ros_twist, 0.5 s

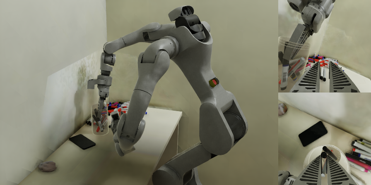R 522 50 109, -2 28 -96, 75 -64 -20, 15. L 427 -18 114, 69 -73 0, -69 -65 30, 29. Base. Camera -742 1300 894, 57 -74 -34, -79 -61 0

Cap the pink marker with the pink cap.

right_twist: {linear: {x: 0.003, y: -0.002, z: 0.050}, angular: {x: -0.01, y: 0.00, z: 0.00}}
right_gripper: {position: 0.030}
left_twist: {linear: {x: 0.007, y: -0.041, z: 0.028}, angular: {x: 0.31, y: 0.27, z: -0.15}}
left_gripper: {position: 0.024}
cmd_vel: {linear: {x: 0.000, y: 0.000}, angular: {z: 0.000}}
